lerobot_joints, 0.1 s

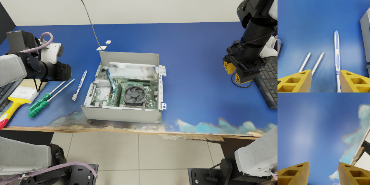R joints -5 92 85 -81 7 68, 286 -293 172, 4 -12 -99, -95 -31 0, 34. L joints 18 77 44 -16 14 15, 347 320 108, 67 -4 -74, -5 -100 1, 34. Camera -84 1 551, 61 3 -79, 4 -100 -1
{"right_j1.pos": -4.7, "right_j2.pos": 91.5, "right_j3.pos": 84.9, "right_j4.pos": -81.0, "right_j5.pos": 7.3, "right_j6.pos": 67.6, "right_grip.pos": 36, "left_j1.pos": 17.7, "left_j2.pos": 77.3, "left_j3.pos": 43.8, "left_j4.pos": -16.4, "left_j5.pos": 14.0, "left_j6.pos": 15.0, "left_grip.pos": 36}

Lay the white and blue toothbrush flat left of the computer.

{"right_j1.pos": -4.7, "right_j2.pos": 91.5, "right_j3.pos": 84.9, "right_j4.pos": -81.0, "right_j5.pos": 7.3, "right_j6.pos": 67.6, "right_grip.pos": 36, "left_j1.pos": 17.6, "left_j2.pos": 77.3, "left_j3.pos": 44.7, "left_j4.pos": -16.6, "left_j5.pos": 13.9, "left_j6.pos": 15.0, "left_grip.pos": 37}
